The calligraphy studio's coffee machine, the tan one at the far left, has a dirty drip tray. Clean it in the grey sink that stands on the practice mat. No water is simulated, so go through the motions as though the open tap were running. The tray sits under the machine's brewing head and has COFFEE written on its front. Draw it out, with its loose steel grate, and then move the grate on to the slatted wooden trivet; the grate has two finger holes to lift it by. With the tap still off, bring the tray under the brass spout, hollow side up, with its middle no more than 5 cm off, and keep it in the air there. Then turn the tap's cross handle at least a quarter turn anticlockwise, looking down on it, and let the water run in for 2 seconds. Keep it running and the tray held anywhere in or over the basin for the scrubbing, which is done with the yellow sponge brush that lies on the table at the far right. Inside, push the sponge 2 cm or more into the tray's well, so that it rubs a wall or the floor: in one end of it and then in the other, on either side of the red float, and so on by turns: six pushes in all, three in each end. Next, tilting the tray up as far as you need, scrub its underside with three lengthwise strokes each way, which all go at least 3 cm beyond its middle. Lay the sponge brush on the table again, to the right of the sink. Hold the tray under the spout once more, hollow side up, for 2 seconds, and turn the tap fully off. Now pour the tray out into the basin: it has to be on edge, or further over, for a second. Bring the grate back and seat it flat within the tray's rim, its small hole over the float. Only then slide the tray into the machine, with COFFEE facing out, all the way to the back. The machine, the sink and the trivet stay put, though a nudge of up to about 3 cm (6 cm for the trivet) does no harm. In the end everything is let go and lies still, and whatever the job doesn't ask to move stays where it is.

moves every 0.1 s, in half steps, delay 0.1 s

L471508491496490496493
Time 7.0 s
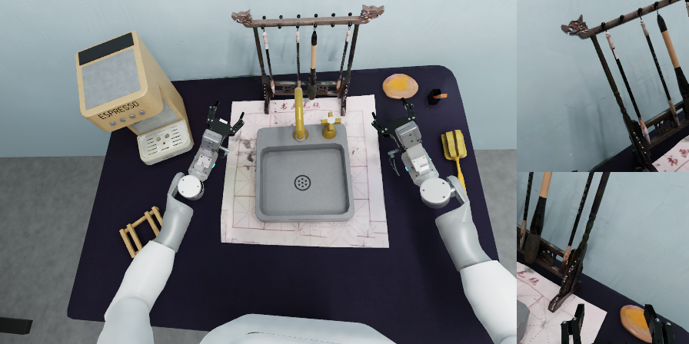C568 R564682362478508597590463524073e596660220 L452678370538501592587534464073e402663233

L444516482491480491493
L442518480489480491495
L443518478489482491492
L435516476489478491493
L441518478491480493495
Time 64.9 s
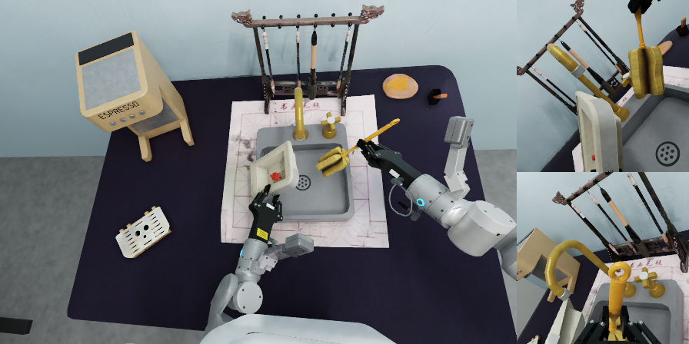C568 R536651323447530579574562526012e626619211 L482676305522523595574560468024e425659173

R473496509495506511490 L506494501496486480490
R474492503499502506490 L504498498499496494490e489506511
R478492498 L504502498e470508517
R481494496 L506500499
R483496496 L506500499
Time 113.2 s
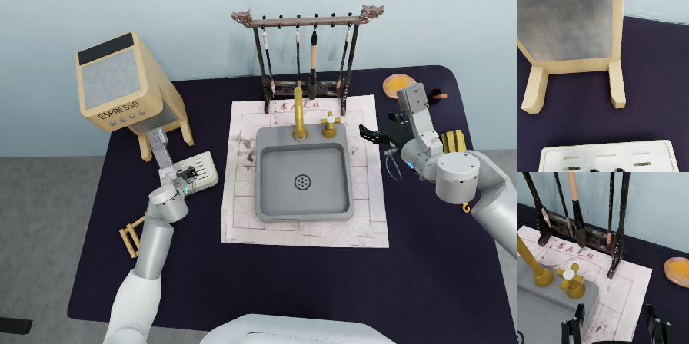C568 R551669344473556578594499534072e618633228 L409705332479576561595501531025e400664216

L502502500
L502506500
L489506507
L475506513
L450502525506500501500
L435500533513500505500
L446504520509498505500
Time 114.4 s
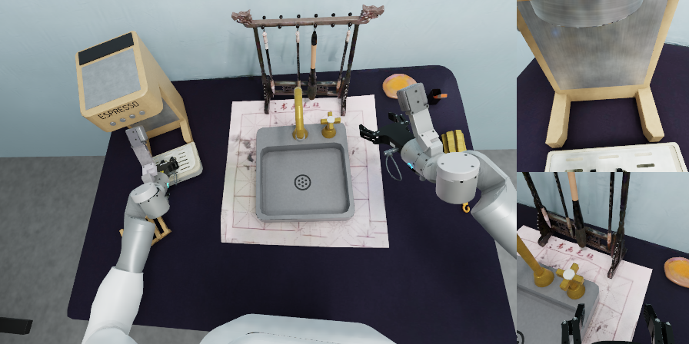C568 R551669344473556578594499534072e618633228 L391705343477567571595500531025e393658218

L478504559527500509500
L490504561529500511500
L502506540519500506500
L501508534515500505500
L498504536519500504500
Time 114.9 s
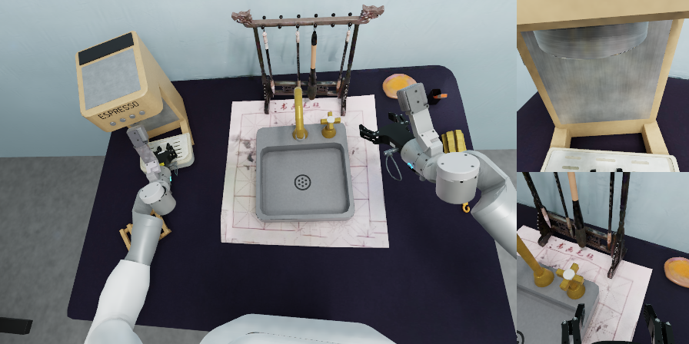C568 R551669344473556578594499534072e618633228 L387705356472548583595501531025e395660222

L498506536519500504500
L499504528515500505500
L498504522508500503500
L498504518506502501500
L498502516506502501500
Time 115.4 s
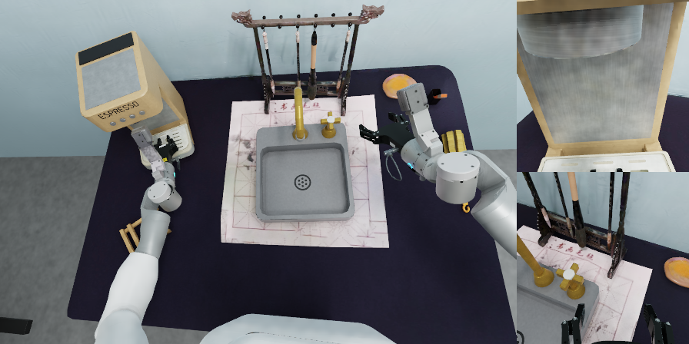C568 R551669344473556578594499534072e618633228 L386705363471536589595500531025e398662227

L497502514506500503500
L497502514506500503500
L499504514
L499504512
L501504506
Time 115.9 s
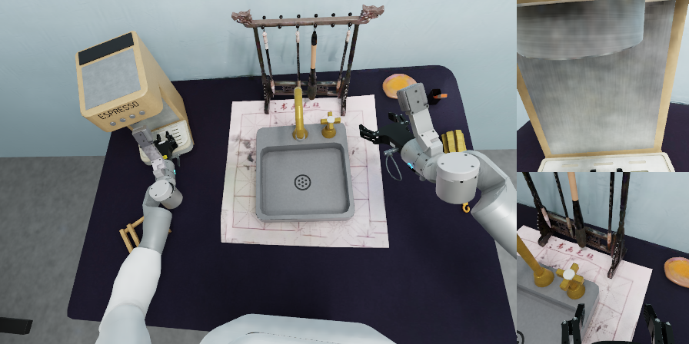C568 R551669344473556578594499534072e618633228 L385704367470531590595500531025e400662229

hold
L502504500
L502504500
L502504500
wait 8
L499502494
L495502488
L496490484498500498500
L500478484
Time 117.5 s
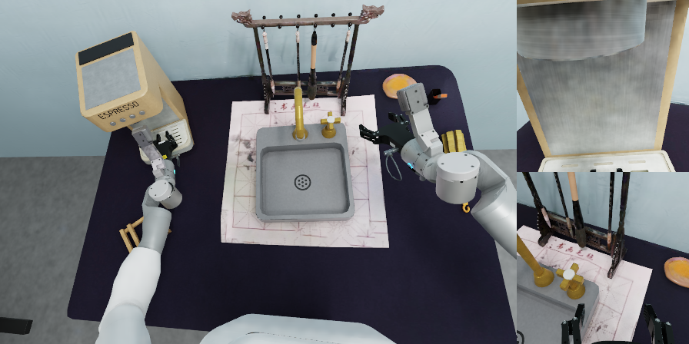C568 R551669344473556578594499534072e618633228 L385704366471531590595500531024e399662229

L510470463494500499500
L516474442492500499500
L512482457
L512488459496500498540
L511486455494500499540
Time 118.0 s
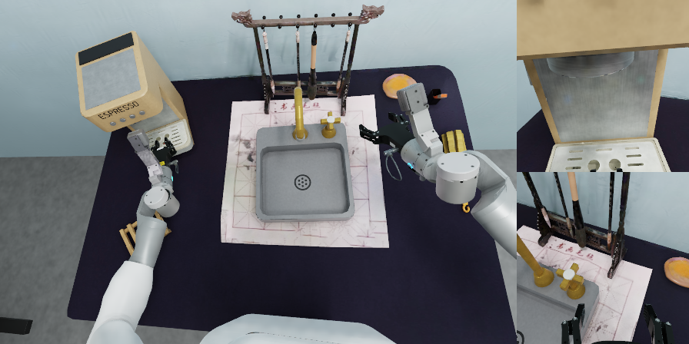C568 R551669344473556578594499534072e618633228 L387699357471536589595500531030e395660220

L513484454494500499536
L507490473498500498516
L506492479498500498506
L506492477
L506490477
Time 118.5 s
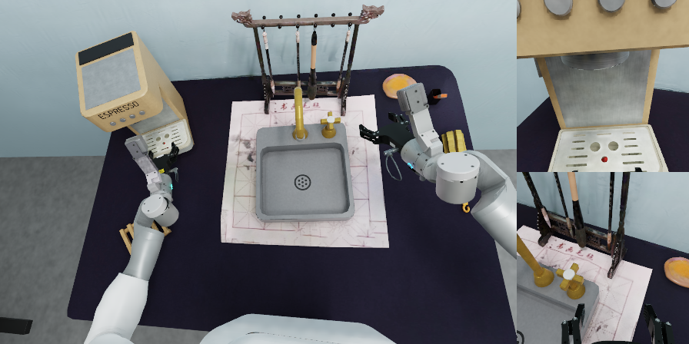C568 R551669344473556578594499534072e618633228 L390697349471540587595500531071e393658214

L506494481498500500500
L504494483
L503494486
L503494486498500500500
L503494486
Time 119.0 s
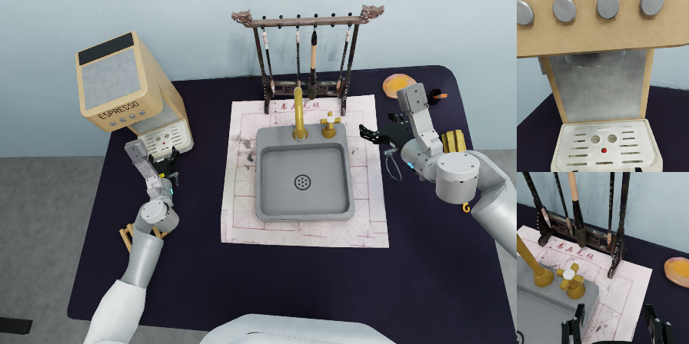C568 R551669344473556578594499534072e618633228 L391696345472541587595500531071e392657210

L501494490
L499498494
hold
hold
hold
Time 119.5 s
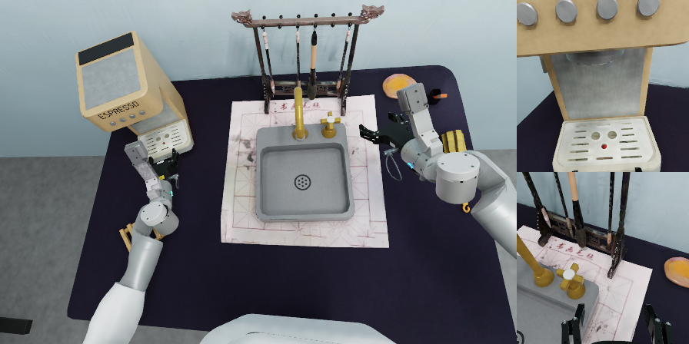C568 R551669344473556578594499534072e618633228 L392695343472542586595501531071e391657209

hold
hold
hold
hold
hold
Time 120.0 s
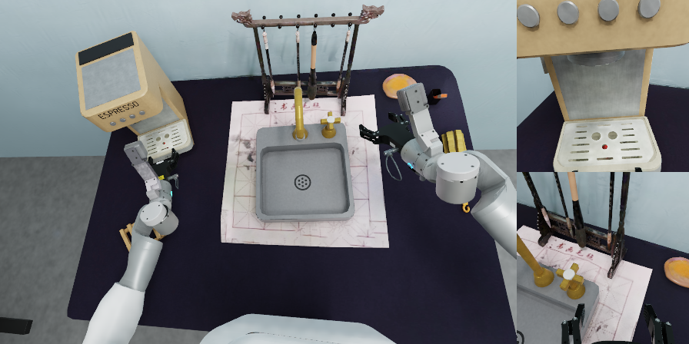C568 R551669344473556578594499534072e618633228 L392695343471542586595501531071e391657209

hold
hold
hold
hold
hold
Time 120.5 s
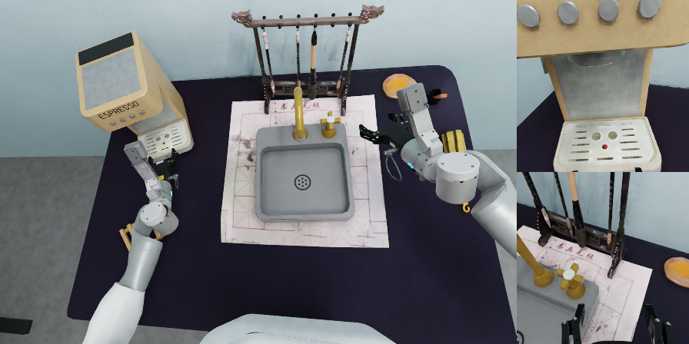C568 R551669344473556578594499534072e618633228 L392695343471542586595501531071e391657209

done
